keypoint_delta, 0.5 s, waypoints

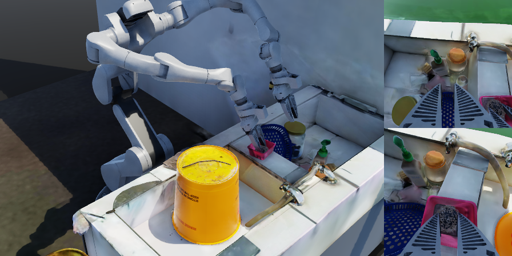R 323 1184 1571, 42 88 -23, -48 0 -88, 39. L 471 1069 1651, 38 89 -24, -64 6 -77, 27. Camera 1218, 0 56 83, 100 0 0

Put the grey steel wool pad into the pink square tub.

R501505500489502484506501516 L500500500497500496503500503
